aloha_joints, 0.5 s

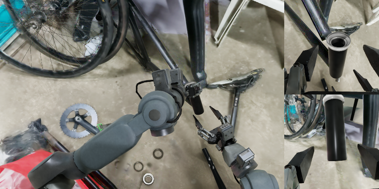R joints -87 51 32 105 26 5 -19, 483 -246 356, 87 45 -19, 48 -87 11, 69. L joints 25 -90 20 -98 -94 23 -76, 540 -186 435, 62 -39 -68, -3 -88 47, 68. Camera 100 -45 1196, 47 2 -88, 4 -100 0
[0.438, -1.572, 0.358, -1.703, -1.644, 0.407, -1.323, 0.67, -1.518, 0.891, 0.552, 1.830, 0.460, 0.088, -0.332, 0.68]

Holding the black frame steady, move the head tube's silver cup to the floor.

[0.356, -1.545, 0.456, -1.590, -1.669, 0.326, -1.233, 0.60, -1.364, 0.931, 0.457, 1.745, 0.422, 0.054, -0.325, 0.19]
